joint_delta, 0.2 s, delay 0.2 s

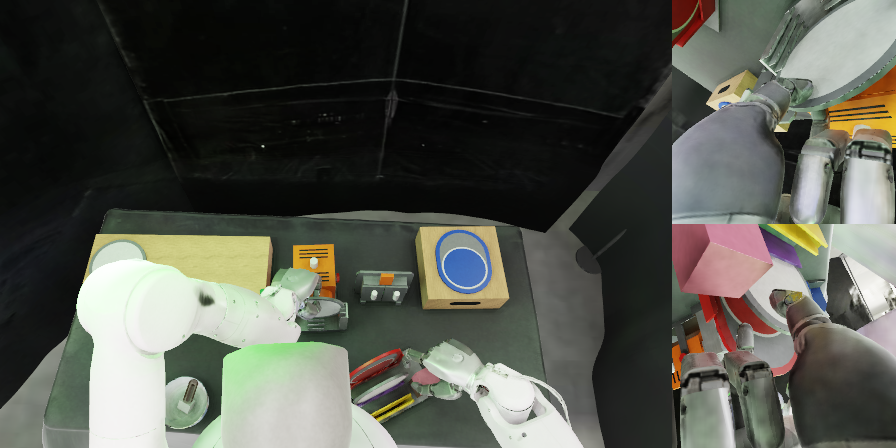R joints -55 -70 119 121 -117 -4 26, 269 -226 132, -1 47 -88, -92 -36 -18, 31, tips -49 -75 198, -46 -114 198, -26 -78 97, -6 -80 91, 13 -87 80. L joints 131 -1 -62 112 -19 -41 -25, 422 -9 162, 4 -26 -97, 99 16 0, 4, tips -39 89 189, -40 101 189, -25 78 97, -4 81 92, 15 85 82. Camera 48 -43 1220, 48 0 -88, 4 -100 2

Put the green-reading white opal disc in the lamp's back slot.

R500500500500500500500502t500499500i500500500 L495502499498499496500496t500500500i500500500m500500500
